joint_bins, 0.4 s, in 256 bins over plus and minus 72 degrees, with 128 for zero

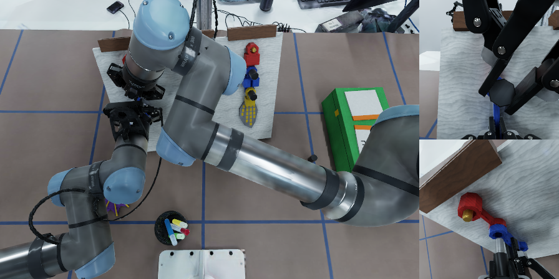R joints 35 -24 75 -72 113 92, 525 176 267, 15 43 -89, -25 -86 -45, 21. L joints -20 -115 -104 -104 -41 -79, 540 181 187, 88 11 -46, 12 -99 -1, 8. Camera 199 -14 797, 34 -2 -94, -1 -100 2

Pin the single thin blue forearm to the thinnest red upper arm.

129 129 125 130 128 128 15 128 128 128 128 128 128 0
